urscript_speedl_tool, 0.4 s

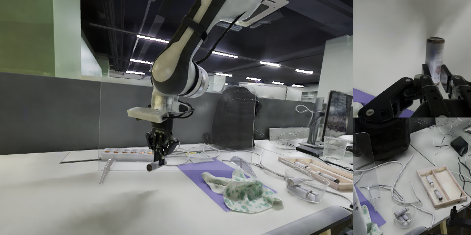R -48 203 478, -4 100 -1, -80 -2 61, 21. Camera 308, 1 11 99, 100 -6 0

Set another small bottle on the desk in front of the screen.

speedl(in_tool([0.013, 0.014, 0.089, 0.00, 0.01, -0.01]), a=5)
rq_move(254)
